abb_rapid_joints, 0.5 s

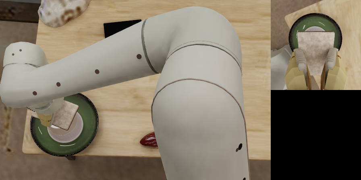R joints 27 31 56 100 -34 64 -155, 415 249 156, 0 0 -100, 95 -32 0, 63. Camera 157 23 1089, 33 2 -94, 5 -100 0
MoveAbsJ [26.9,30.9,55.5,99.8,-33.9,64.2,-155.1], vmax, fine, tool0;
g_MoveTo 63.2;

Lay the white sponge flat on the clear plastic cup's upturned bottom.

MoveAbsJ [27.9,31.7,54.6,100.6,-34.6,63.0,-154.4], vmax, fine, tool0;
g_MoveTo 22.3;
